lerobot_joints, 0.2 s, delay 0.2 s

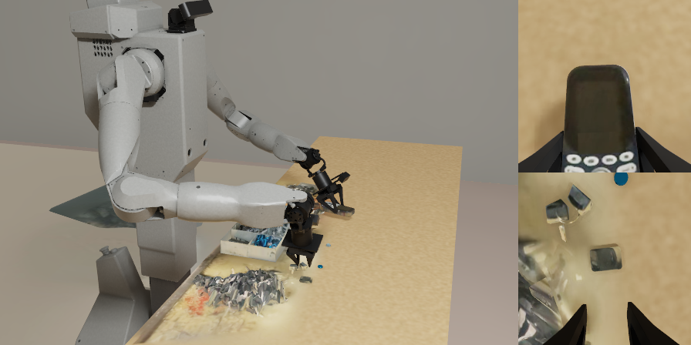R joints -33 -46 41 83 15 -20 80, 601 -275 82, -1 32 -95, 100 -2 -2, 32. L joints 12 44 -35 -101 62 45 -24, 588 226 44, 59 -17 -79, -26 -97 1, 52. Camera 973 -1651 874, -33 88 -34, 94 35 0
{"right_j1.pos": -32.8, "right_j2.pos": -45.7, "right_j3.pos": 40.9, "right_j4.pos": 82.5, "right_j5.pos": 15.1, "right_j6.pos": -20.1, "right_j7.pos": 79.6, "right_grip.pos": 35, "left_j1.pos": 11.9, "left_j2.pos": 43.7, "left_j3.pos": -34.6, "left_j4.pos": -100.6, "left_j5.pos": 61.6, "left_j6.pos": 44.7, "left_j7.pos": -24.0, "left_grip.pos": 58}

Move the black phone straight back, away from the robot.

{"right_j1.pos": -32.8, "right_j2.pos": -45.7, "right_j3.pos": 40.9, "right_j4.pos": 82.5, "right_j5.pos": 15.1, "right_j6.pos": -20.1, "right_j7.pos": 79.6, "right_grip.pos": 37, "left_j1.pos": 15.8, "left_j2.pos": 45.2, "left_j3.pos": -39.9, "left_j4.pos": -97.1, "left_j5.pos": 63.4, "left_j6.pos": 40.5, "left_j7.pos": -23.4, "left_grip.pos": 50}
